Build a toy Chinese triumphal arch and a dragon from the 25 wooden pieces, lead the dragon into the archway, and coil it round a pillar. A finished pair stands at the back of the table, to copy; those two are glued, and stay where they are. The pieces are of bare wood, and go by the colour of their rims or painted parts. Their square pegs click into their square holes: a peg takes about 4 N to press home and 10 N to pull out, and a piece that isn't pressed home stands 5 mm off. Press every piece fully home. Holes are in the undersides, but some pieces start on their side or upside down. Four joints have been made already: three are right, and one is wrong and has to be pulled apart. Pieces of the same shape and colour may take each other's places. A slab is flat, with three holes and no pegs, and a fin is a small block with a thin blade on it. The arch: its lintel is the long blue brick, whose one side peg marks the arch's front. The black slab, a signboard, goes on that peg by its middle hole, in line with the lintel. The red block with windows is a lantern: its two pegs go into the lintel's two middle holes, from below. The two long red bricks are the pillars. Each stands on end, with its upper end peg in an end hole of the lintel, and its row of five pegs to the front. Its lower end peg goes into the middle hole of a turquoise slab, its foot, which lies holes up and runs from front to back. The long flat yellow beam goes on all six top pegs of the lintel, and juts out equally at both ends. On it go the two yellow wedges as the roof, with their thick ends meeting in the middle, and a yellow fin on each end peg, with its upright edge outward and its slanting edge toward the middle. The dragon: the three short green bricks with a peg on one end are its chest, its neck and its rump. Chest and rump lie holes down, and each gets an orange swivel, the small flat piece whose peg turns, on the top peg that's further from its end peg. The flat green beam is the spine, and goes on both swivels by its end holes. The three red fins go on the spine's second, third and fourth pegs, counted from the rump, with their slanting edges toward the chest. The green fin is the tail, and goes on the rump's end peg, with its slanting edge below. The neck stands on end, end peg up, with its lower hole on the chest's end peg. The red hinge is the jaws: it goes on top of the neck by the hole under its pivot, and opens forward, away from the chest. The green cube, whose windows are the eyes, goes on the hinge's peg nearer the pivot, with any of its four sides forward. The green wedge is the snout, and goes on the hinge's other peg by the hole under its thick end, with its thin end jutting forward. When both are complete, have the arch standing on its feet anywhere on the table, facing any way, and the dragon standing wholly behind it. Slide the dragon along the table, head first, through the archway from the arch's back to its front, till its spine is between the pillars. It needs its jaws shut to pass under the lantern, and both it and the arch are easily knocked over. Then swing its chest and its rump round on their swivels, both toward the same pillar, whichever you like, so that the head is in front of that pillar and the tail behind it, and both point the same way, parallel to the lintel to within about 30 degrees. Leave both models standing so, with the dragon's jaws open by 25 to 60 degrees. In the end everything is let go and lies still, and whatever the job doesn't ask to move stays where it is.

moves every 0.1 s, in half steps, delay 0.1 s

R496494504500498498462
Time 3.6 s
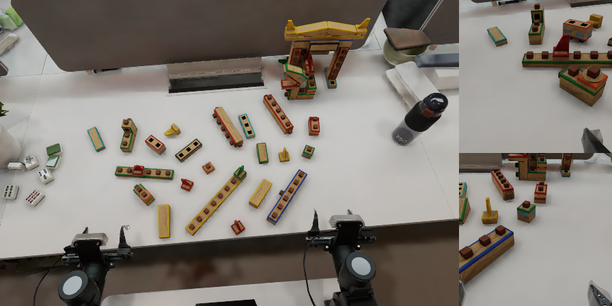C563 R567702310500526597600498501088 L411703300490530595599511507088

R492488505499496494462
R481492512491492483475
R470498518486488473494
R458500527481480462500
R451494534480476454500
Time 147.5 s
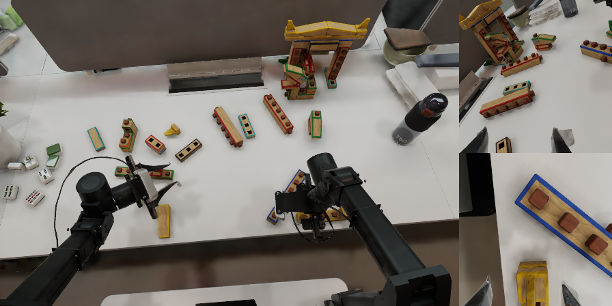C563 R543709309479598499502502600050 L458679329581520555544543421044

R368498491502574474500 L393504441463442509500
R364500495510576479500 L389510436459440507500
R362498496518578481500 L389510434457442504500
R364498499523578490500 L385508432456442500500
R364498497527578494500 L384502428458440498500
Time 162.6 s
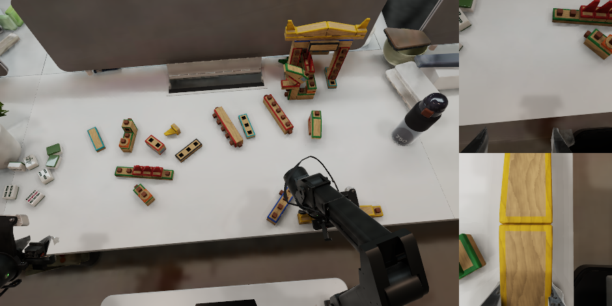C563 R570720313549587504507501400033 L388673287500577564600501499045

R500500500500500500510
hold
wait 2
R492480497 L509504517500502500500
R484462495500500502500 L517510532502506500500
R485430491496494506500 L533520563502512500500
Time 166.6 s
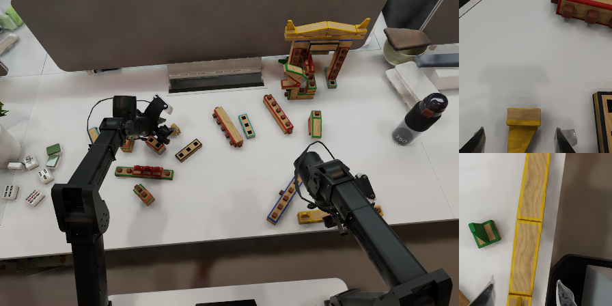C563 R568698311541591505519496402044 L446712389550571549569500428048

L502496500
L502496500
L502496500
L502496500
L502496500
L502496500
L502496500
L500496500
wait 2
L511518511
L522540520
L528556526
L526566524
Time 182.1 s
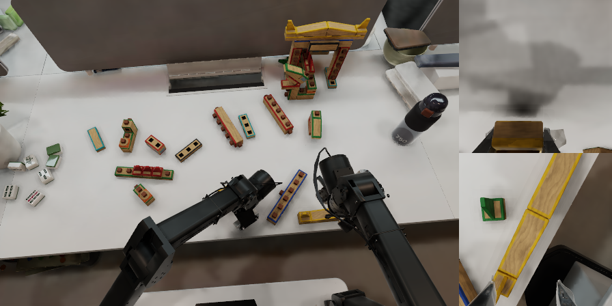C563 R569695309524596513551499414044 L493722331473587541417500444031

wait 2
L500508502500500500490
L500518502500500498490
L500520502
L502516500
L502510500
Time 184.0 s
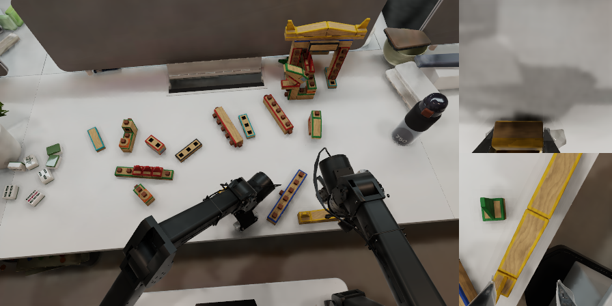C563 R569695309524596513551499414044 L493725331473587541417502444031

hold
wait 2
R500500500500500500506 L500502500498500500514
R500500500500500500506 L500502500498500500514
L500500500498500500510
hold
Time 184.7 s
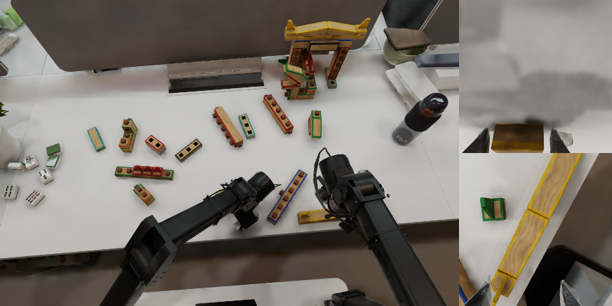C563 R569695309524596513551499414050 L493725331474588541417501444042

hold
hold
hold
L510478477
L522458456500498500500
R475506506500500504500 L499408460501486492500
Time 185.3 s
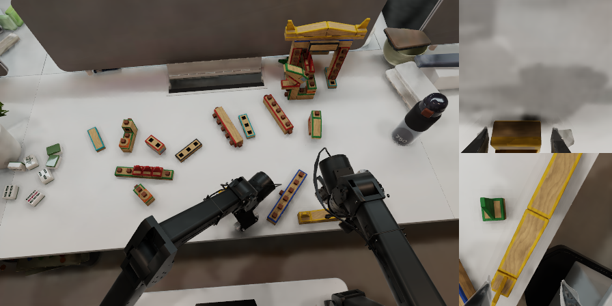C563 R569695309524596513551499414050 L494724329473588539417500444043

R451510514499498506500 L470364475504474482500
R410518524499498512500 L432348492504458476500
R381520536499500514500 L418356493502452474500
R362524541499502516500 L401380486501442468500
R360526540497502516500 L389392485501432462500
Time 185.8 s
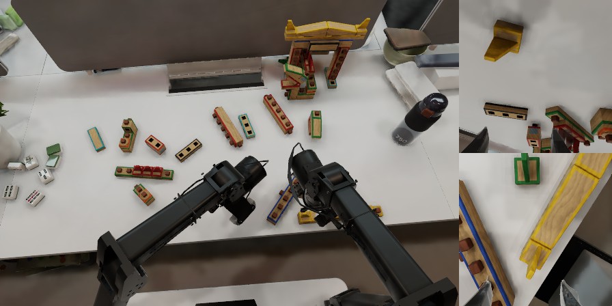C563 R547699315516598512554501416050 L482691325479591534440515422043

R362526539495502514500 L375406485506422456500
R362524539493502513500 L369418485506418452500
R362524539493502513500 L367426485510416451500
R365524535491502511500 L367432487512416451500
R371524531489502509500 L368474489512418451500
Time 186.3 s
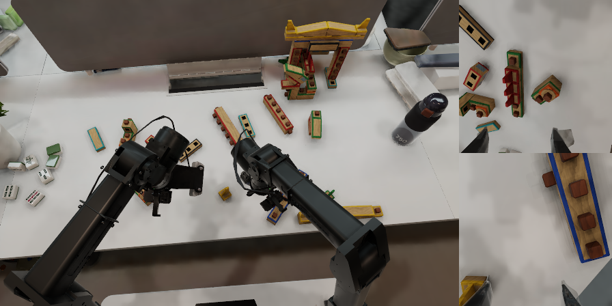C563 R516705325506600507555503417050 L452672323490595531501531405043

R377524528487500507500 L370514491514418451500
R410534519490500505500 L404556500513436461500
R439544509492502501500 L437576509515456469500
R474526502494502499500 L475550512512478481500
R492508499 L495512514511492491500
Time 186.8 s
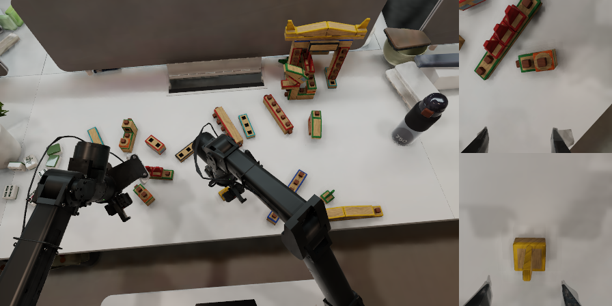C563 R492714332502600500555499417050 L426682320500594535558528424043

R500496498 L507492513508498497500
R500496498 L505496506
L504498504
L502498504
L502498504
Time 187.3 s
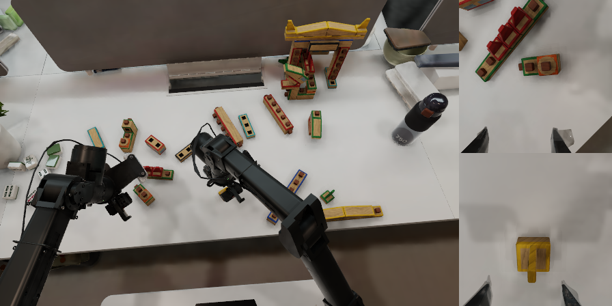C563 R492714332502600500555499417050 L427681320501593537559529425043

L501498506
L501498506
L502498504
L502498504
L502498504
L502498504
L502498504
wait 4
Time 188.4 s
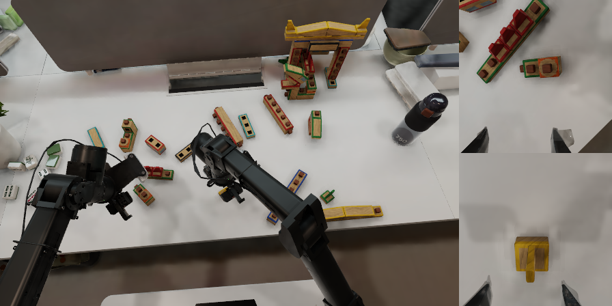C563 R492714332502600500555499417050 L427681321501593538559530425043

R500524498
R500548498
R498560502
R496556506
R496534506
R496516504
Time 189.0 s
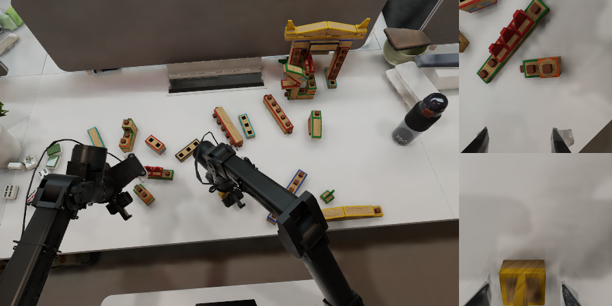C563 R493723331502600499555498417050 L427681321501592538559530425043

R498506502
R500506500
R500506500
R500506500
R500506500
R500504500
R500504502
R500504500
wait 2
R500504500
R500504500500500500470
R500504500500500500470
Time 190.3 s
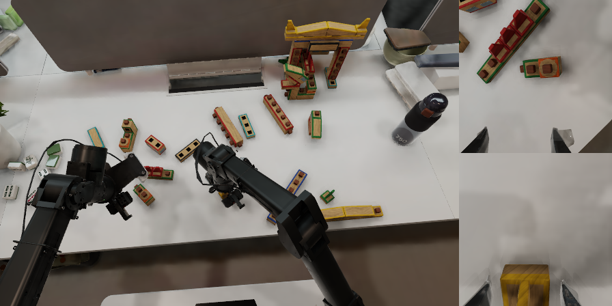C563 R493725331501600500555499416038 L427681321501592538559530425043

R500502500500500500482
R500502500500500500490
R500502500500500500490
R500500500500500500490
R517478509500502500490
R535456519500504500490
R581444539500508500490
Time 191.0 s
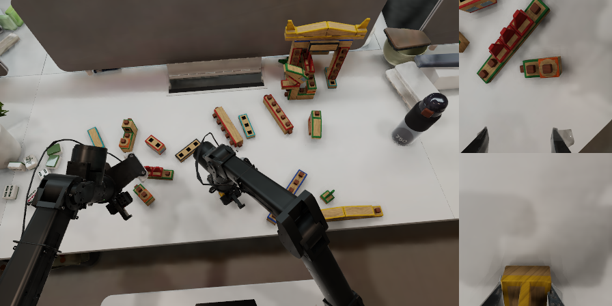C563 R494723331501600499554499416031 L427681321501592538559530425043

R618444556502512500490
R642458554500514498490
R647470544500512498490
R648476533500512498490
R646478524500512498490
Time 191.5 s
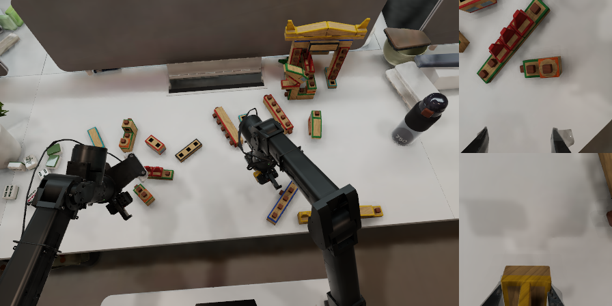C563 R527713344501600499541499409031 L427681321501592538559530425043

R647480512500512498490
R650482503502512498490
R649484489502512500490
R648486480502514500490
R645488466502514500490
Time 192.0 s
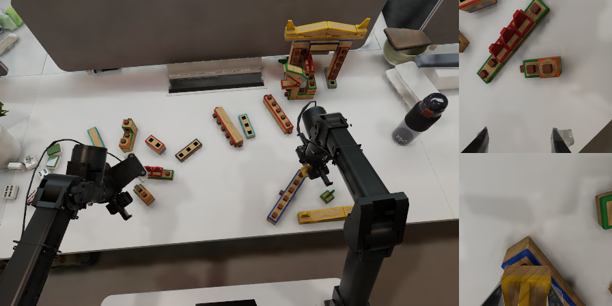C563 R560710343502600498529498404031 L427681321501592538559530425043

R640490456502514500490
R635494441502514498490
R630498431502514498490
R621508420502514498490
R614518413502514498490
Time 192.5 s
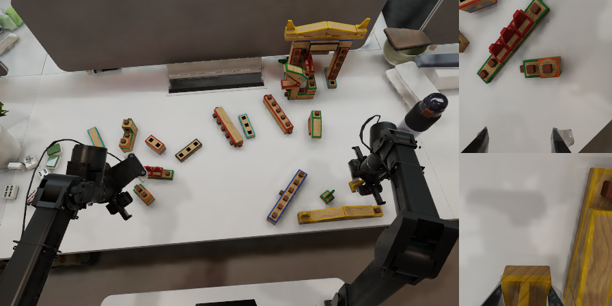C563 R596709327501600498512498401031 L427681321501592538559530425043

R582530431502508498490
R554538454504504498490
R523524484
R510506499
R503496506
